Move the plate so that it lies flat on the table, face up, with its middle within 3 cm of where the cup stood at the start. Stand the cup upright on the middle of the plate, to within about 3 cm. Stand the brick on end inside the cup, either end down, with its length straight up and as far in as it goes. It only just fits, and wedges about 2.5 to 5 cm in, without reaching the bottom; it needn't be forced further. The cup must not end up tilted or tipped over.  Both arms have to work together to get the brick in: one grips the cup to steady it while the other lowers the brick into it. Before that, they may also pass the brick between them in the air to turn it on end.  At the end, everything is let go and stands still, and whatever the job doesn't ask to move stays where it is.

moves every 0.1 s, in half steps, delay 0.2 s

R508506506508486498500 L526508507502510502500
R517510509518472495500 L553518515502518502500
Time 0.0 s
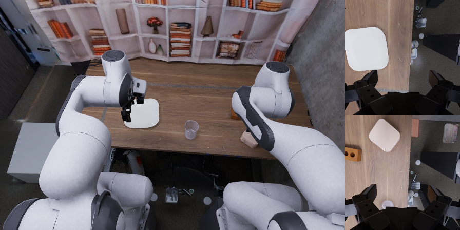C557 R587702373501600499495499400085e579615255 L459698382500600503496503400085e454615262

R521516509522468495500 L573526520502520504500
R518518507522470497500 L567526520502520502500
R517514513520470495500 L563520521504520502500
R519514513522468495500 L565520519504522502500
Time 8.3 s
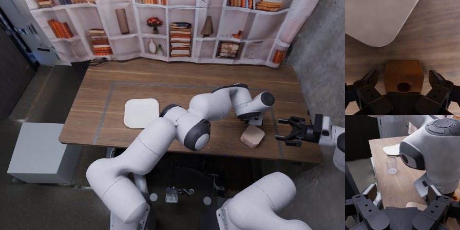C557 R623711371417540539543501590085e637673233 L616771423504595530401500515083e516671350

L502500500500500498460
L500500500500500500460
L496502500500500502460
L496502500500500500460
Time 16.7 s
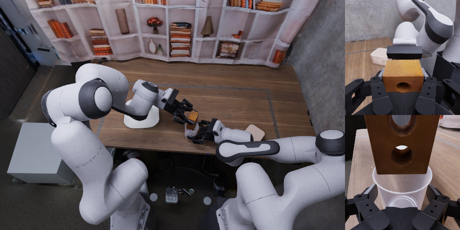C557 R529760396417541539543500590077e654684325 L535727393587532463461501408051e436624343

R502502500500502500460
R502500500500502500460
R500500498500500500460
hold
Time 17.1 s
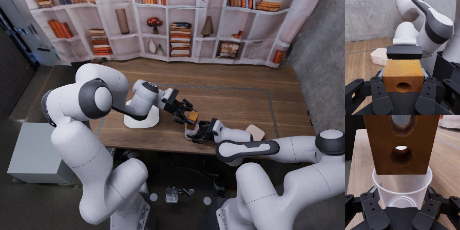C557 R529760396418541540543500590067e654684325 L535727393587531463461501408051e436624343

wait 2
L502506500
L502512502
L502520502
L500526502
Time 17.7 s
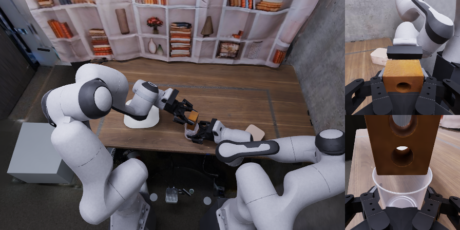C557 R529760396418541539543500590067e654683325 L535727393587531463461501408051e435625343

L500528500
L500526500
L500522502
L500516502
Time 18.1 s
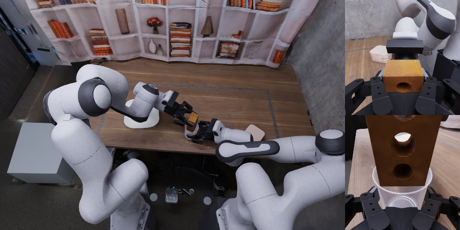C557 R529760396418541539543500590067e654683325 L535732393587531463461501408051e434627346

L500516502
L500516500
L500516500
L500514502
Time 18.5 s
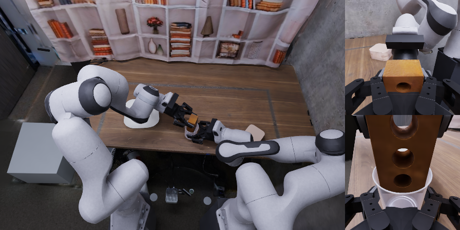C557 R529760396418541539543500590067e654683325 L535735393587531463461501408051e433630348

L500512502
L500510502
L500506500
L500502500502500500534
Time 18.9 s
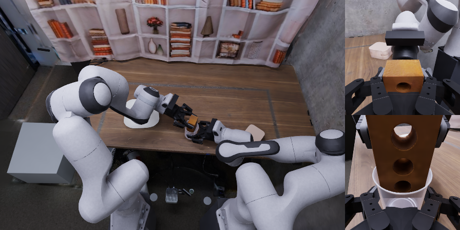C557 R529760396418541539543500590067e654683325 L535737393587531463461501408051e433631350

L500502500502500500534
L500502500502500500534
L500502500502500500525
L500500500500500500516
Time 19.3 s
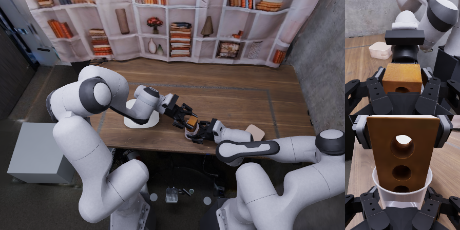C557 R529760396418541539543500590067e654683325 L535737393587531463460502408064e433631350

L500500500500500500507
hold
hold
hold
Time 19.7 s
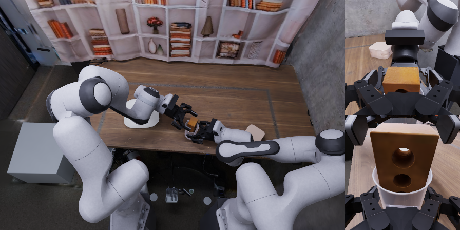C557 R529760396418541539543500590067e654683325 L535738393587531463460502408085e433631350

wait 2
L475492511
L449482523
L427480528
L427484524
L435500520501498510500
L437506519501494518500
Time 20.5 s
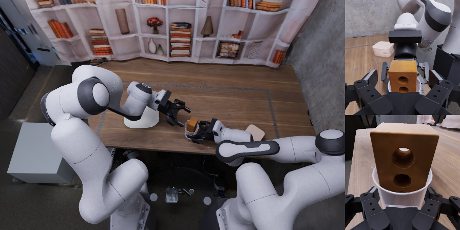C557 R529760396418541539543500590067e654683325 L525734398588531464461503408085e432629346

L435512516503490524500
L435518514503490522500
L433526514503492522500
L433524516501492520500
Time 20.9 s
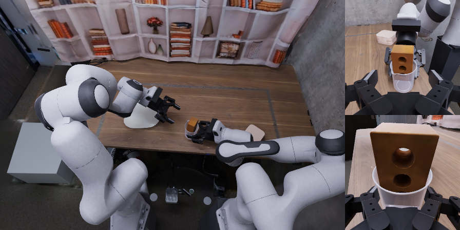C557 R529760396418541539543500590067e654683325 L511736402585542469466500406085e433624341

L433522518503492522500
L435520516503492522500
L435522514501490522500
L435522516501490522500
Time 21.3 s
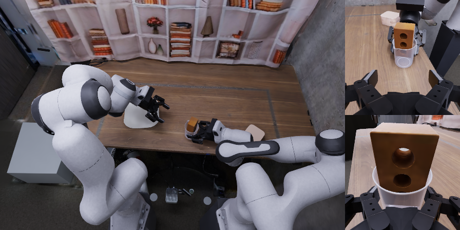C557 R529760396418541539543500590067e654683325 L497740406580555475472497404085e434621338

L433524516503492522500
L435522516503492522500
L435524516503492522500
L433524516501492522500
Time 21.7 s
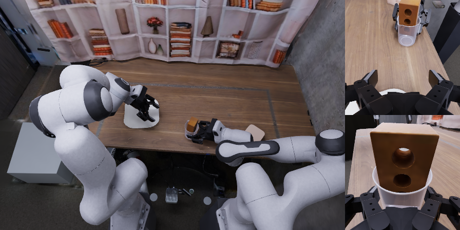C557 R529760396418541539543500590067e654683325 L482745410571569483481496402085e436619335

L433524516501490522500
L435522518503490522500
L435522516503492522500
L435524514501492522500
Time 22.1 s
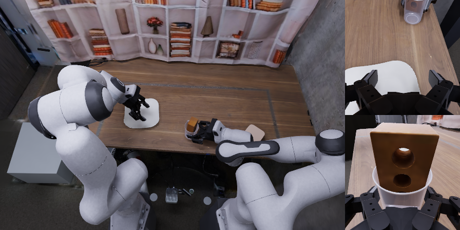C557 R529760396418541539543500590067e654683325 L469748414562578489487495401085e437619334

R500486500 L433524516501490522500
R500472500 L433524518503490520500
R502462500 L435524518503492520500
R504462500 L435526520501492522500
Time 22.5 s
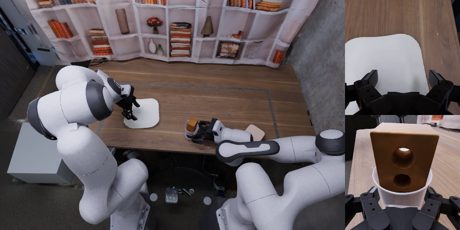C557 R529759396417540539543500590067e654683325 L456752417550587494495496400085e436619334

R502464500 L435528520501490522500
R502464500 L437528519501490522500
R502478500 L462520510501496512500
R502494498 L468518510501496512500
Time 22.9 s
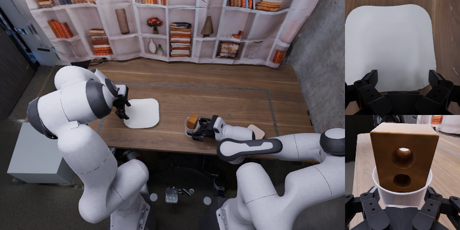C557 R529751396417540540543500590067e654677323 L440757421535594500503498400085e435620336

R502502500 L467518514503494512500
L457522512503494514500
L476518505500498508500
L482512507
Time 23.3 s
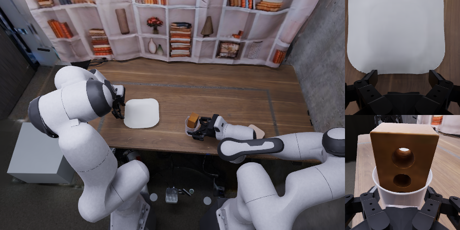C557 R529750396418541539543500590067e654675323 L434760423528596502506500400085e435621337

L486510507
L478512505
L482514503
L486510505
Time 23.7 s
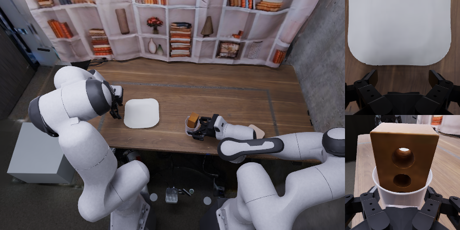C557 R529750396418541539543500590067e654675323 L430762425525597502507501400085e434622339

L488508505
L486510505
L486510503
L492508502
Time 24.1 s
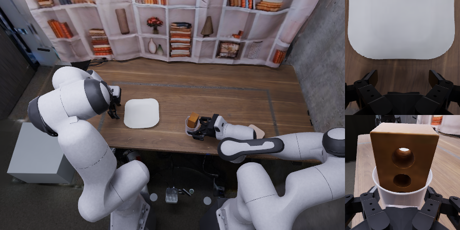C557 R529750396418541539543500590067e654675322 L427763425525597502507501400085e432624340

L498506500
hold
L500504500
hold
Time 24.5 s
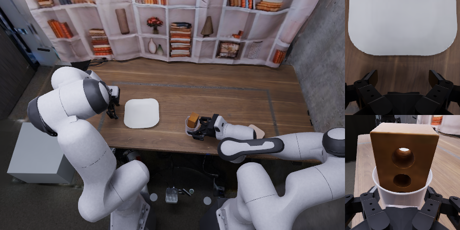C557 R529750396418541539543500590067e654675322 L426764426525597502507500400085e431625341

hold
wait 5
L504516502
L510532505
L516540507
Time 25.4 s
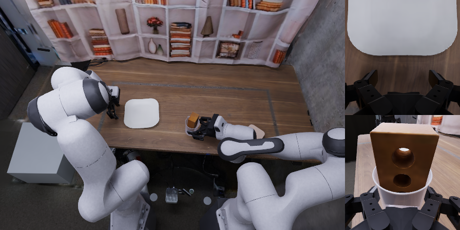C557 R529750396418541539543500590067e654675322 L426764426525597502507500400085e431625341

L520536505
L524514503
L528502500
L526498507500508500500
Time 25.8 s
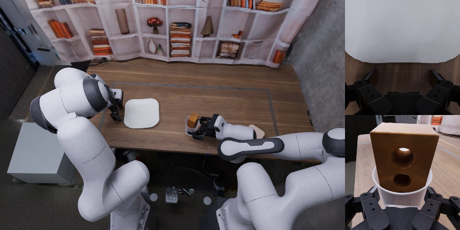C557 R529750396418541539543500590067e654675322 L429771427526597502507500400085e429628345

L523498511500514500500
L523498517498522500500
L531500522498528500500
L543500524500534500500
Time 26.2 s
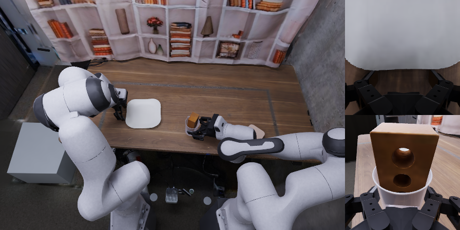C557 R529750396418541539543500590067e654675322 L435771428526597500499500400085e431629347

L547500523500538500500
L549502519500538500500
L549500519498538500500
L554500507500530500500
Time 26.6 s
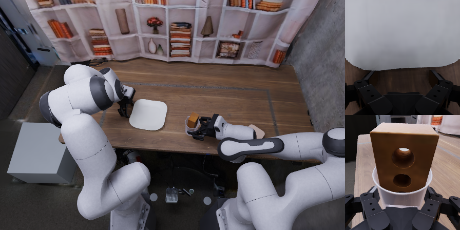C557 R529750396418541539543500590067e654675322 L444771433525597494474500403085e433631350

L558500495498522500500
L561500479500512500500
L560500469
L560498463
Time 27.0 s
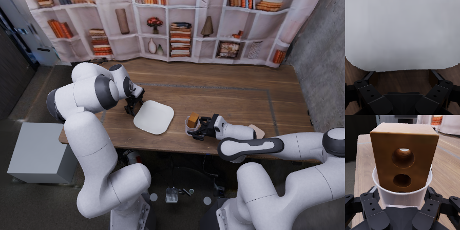C557 R529750396418541539543500590067e654675322 L455771434523597488455500411085e436633353

L562498463
L562498467
L562498467
L562496465
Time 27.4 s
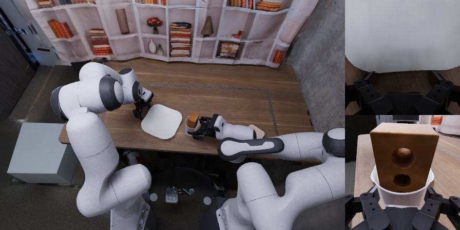C557 R529750396418541539543500590067e654675322 L470772426523597488454500411085e441630351

L562498465
L562498465
L562498467
L560498467
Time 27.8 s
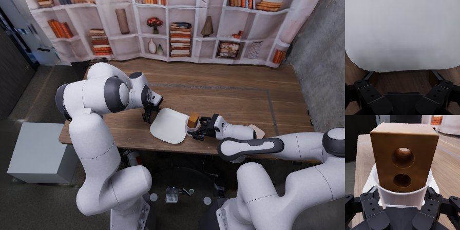C557 R529750396418541539543500590067e654675322 L481771420523597488454500411085e445627350

L560498467
L556498467
L549498473
L537498478
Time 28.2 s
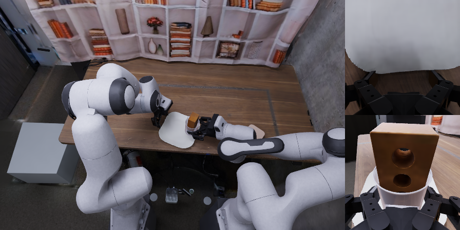C557 R529750396418541539543500590067e654675322 L494771414523597488454500411085e450626349

L517500489
L513500489
L515498489
L521498487
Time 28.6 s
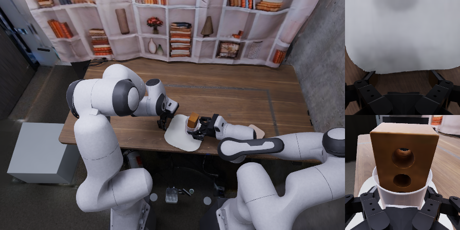C557 R529750396418541539543500590067e654675322 L501771410523597488454500411085e453625348

L517498489
L510498491
L510498491
L514498491
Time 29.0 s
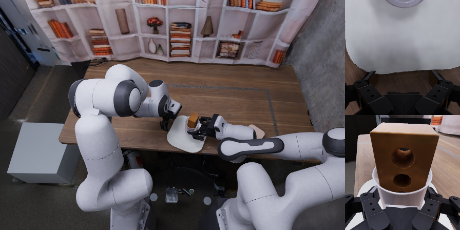C557 R529750396418541539543500590067e654675322 L505771408523597488454500411084e455625348

L514498491
L506500494
L502500496
hold
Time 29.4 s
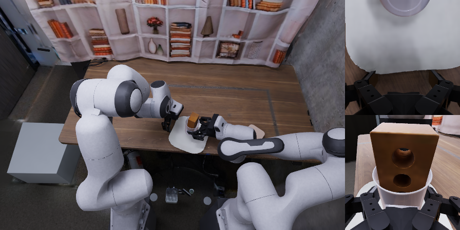C557 R529750396418541539543500590067e654675322 L507771407523597488454500411084e456625348

hold
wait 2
R500514494 L476486509
R499524488 L459476518
R497524490 L461476518
